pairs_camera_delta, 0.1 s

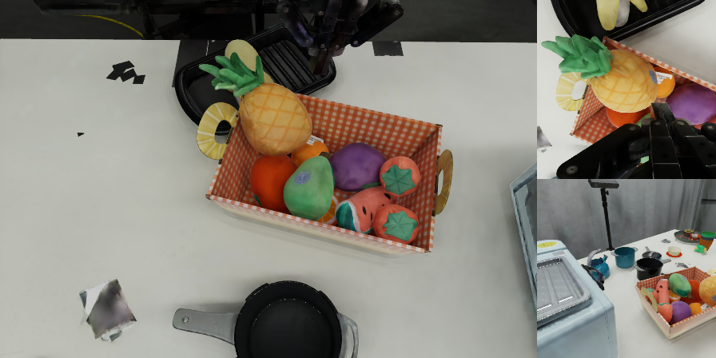R 56 -131 465, -15 49 86, 98 -5 20, 3. Camera 555, 0 -45 -89

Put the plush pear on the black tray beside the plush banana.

position x=-7 y=+37 z=-9 rotation rx=+1.6 ry=+9.8 rz=+5.3 grip=+41
